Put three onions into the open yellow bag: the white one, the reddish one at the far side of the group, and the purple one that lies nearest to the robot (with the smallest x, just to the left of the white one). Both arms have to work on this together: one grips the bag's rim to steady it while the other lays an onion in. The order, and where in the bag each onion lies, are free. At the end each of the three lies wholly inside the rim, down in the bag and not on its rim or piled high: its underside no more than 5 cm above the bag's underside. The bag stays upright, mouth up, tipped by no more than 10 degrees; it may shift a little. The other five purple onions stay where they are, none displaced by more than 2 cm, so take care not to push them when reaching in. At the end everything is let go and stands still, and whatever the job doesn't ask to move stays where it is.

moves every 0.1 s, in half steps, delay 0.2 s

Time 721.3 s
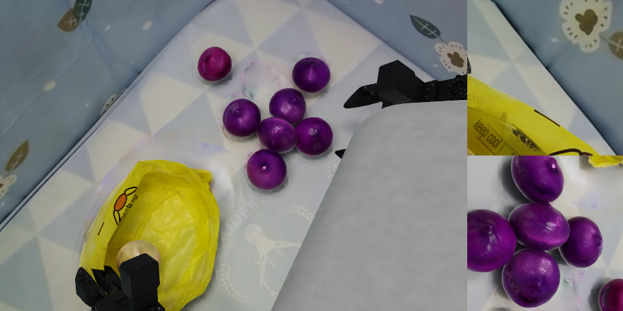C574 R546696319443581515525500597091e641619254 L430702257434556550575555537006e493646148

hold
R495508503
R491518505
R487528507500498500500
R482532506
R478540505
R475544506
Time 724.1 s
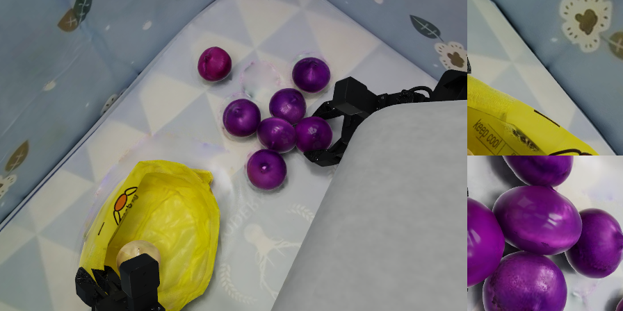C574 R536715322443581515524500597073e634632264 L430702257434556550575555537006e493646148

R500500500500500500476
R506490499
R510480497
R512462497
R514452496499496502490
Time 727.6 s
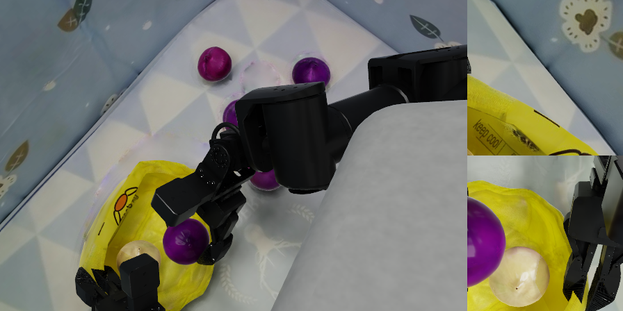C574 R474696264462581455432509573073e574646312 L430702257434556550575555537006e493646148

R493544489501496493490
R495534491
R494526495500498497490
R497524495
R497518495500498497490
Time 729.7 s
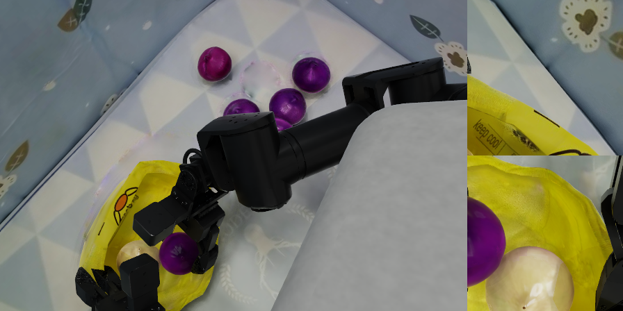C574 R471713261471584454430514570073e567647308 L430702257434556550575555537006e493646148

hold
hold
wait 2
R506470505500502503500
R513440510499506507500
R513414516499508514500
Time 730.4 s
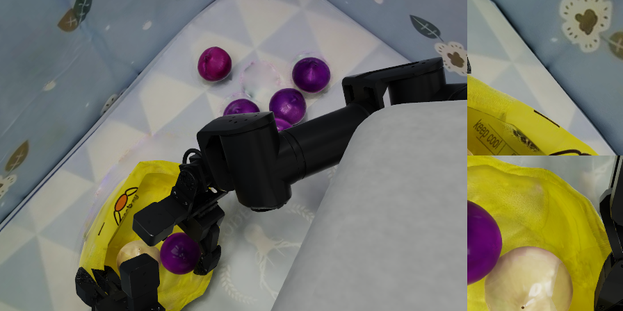C574 R471712261471584454430514570084e567647308 L430702257434556550575555537006e493646148

R515406520499510514500
R515420535498514512500
R517438549500516510500
R519468563502518504500
R516484566503518502500
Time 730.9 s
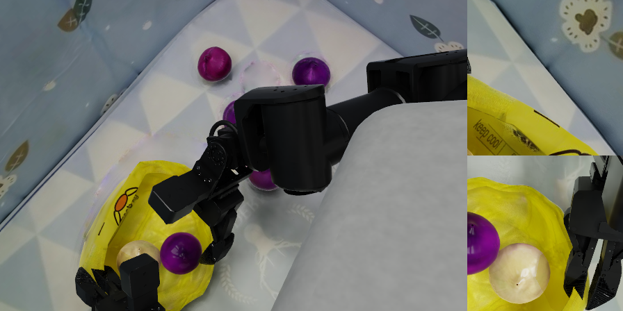C574 R475692267459580456435508576084e576646311 L430702257434556550575555537006e493646148

R517496572503518500500
R517500572503520500500
R516502574503520500500
R518502571501518498500
R517502572501518498500
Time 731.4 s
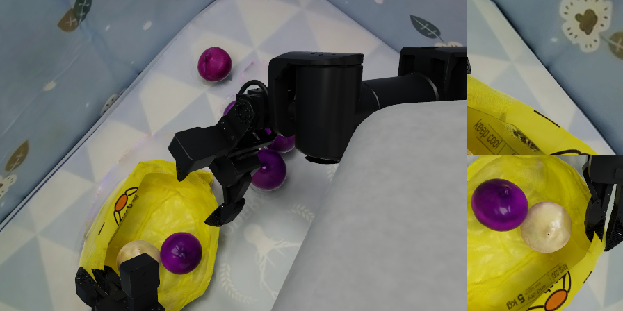C574 R479689284452580465448506585084e585645312 L430702257434556550575555537006e493646148

R517504572503520500500e527502488
R518504573503520500500e526502487
R518504571501518498500
R517504575501518498500
R517504575501520498500
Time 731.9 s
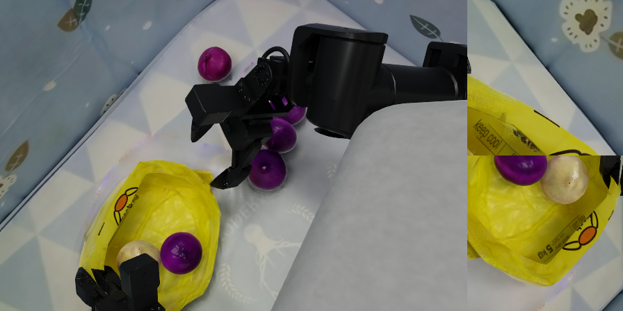C574 R483689304447581476464504593084e593645311 L430702257434556550575555537006e493646148

R520506575502520497500
R518504573502520497500
R517504575503520500505
R517504575503518500505
R518506573502518497505
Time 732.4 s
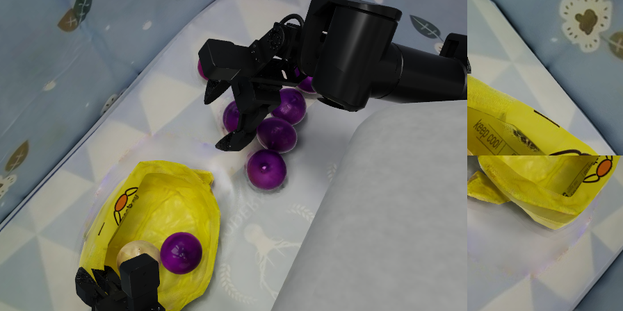C574 R487689321445582485479503598084e595644311 L430702257434556550575555537006e493646148

R518504573502520497500
R517500575501520498500
R516500576501520498500
R516500576503518500500
R514500575503518500500
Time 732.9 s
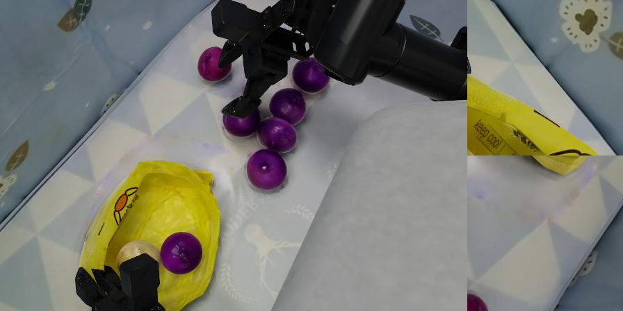C574 R491690339445583496495502600089e596644311 L430702257434556550575555537006e493646148

R515504571502518497500
R512504558502516497500
R508504547501512498500e484504500
R506502528501506498500
R505506519500506497500
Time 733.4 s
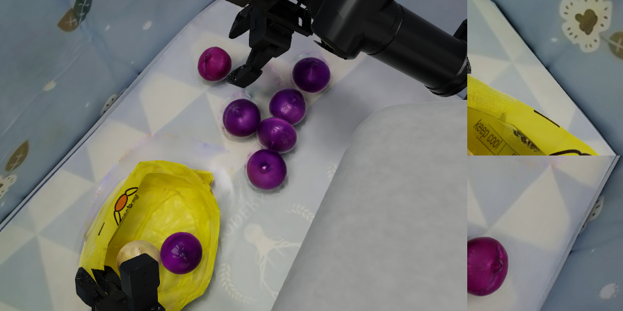C574 R495691355446584505510501600089e594643313 L430702257434556550575555537006e493646148

R505510522500506497500
R504510521500506497500
R504508518
R503506515501504498500
R503510510502502497500
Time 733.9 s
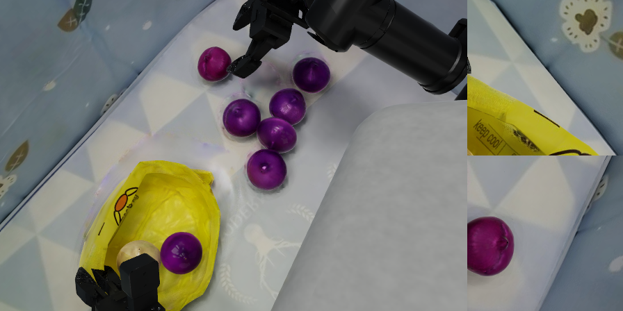C574 R496693360448585507515501599089e592643313 L430702257434556550575555537006e493646148

R501512506501502496500
R502514504
R501512506500500497500
R502508504
hold
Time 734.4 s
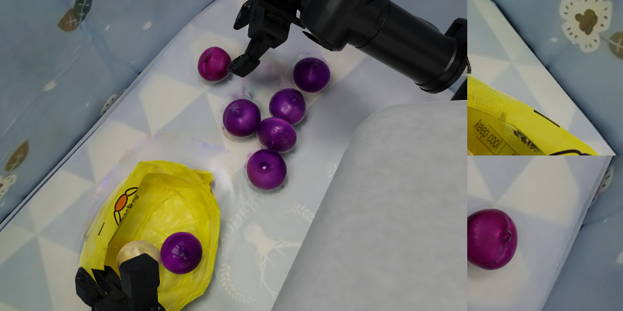C574 R496696362450587508516500599089e590643314 L430702257434556550575555537006e493646148

hold
hold
R496510502
R492518501
R487528500
R484534500
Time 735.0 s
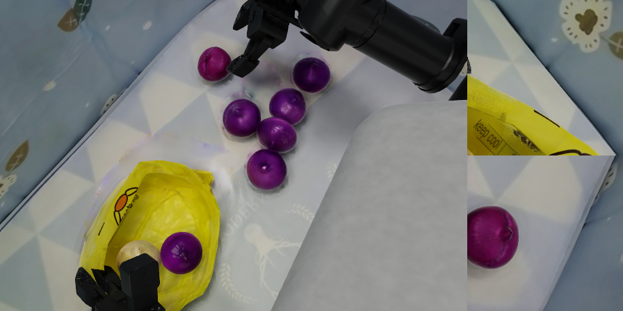C574 R496697362451587508516500599089e590644314 L430702257434556550575555537006e493646148

R479542501
R476544501
R479540501
R489522501
R490518503
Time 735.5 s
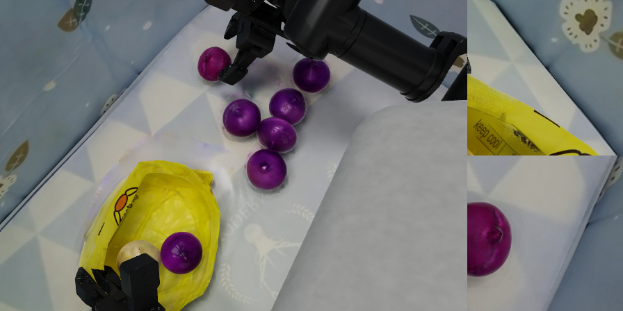C574 R491707363451587508516500599089e585646312 L430702257434556550575555537006e493646148

R489518504
R490520500
R490516500
R492512501
R493510502
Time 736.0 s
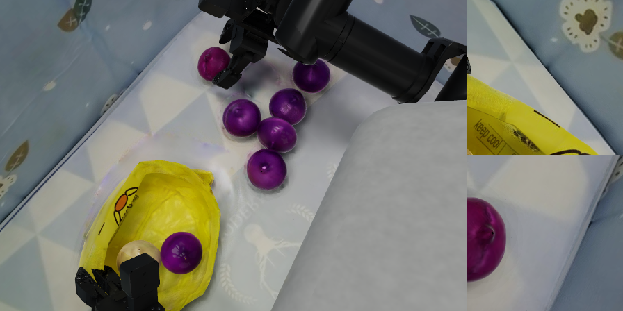C574 R488712363451587508516500599089e582647311 L430702257434556550575555537006e493646148

R493510502
R493512499
R493512499
R496508502
hold
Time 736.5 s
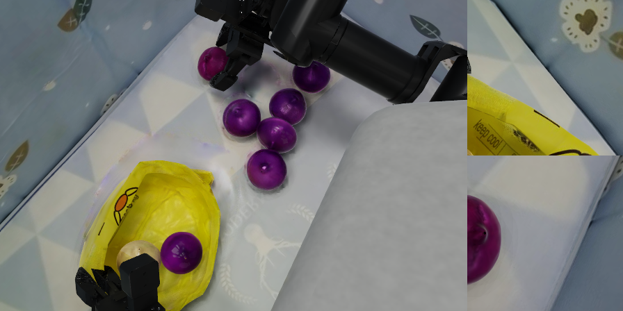C574 R486715363451587508516500599089e581647310 L430702257434556550575555537006e493646148

hold
hold
hold
R498500499501502498460
R500500500501502498460
R497498498502500501464
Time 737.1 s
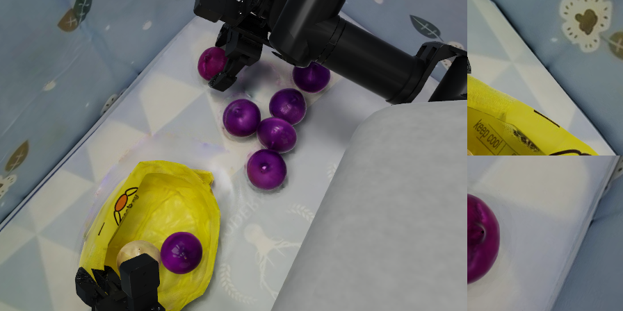C574 R486715364451587508516500599087e580647310 L430702257434556550575555537006e493646148

R500498500502500501476
R500500500500500500476
R500498500500500500476
R500480500500498500490
R500464500500494503490
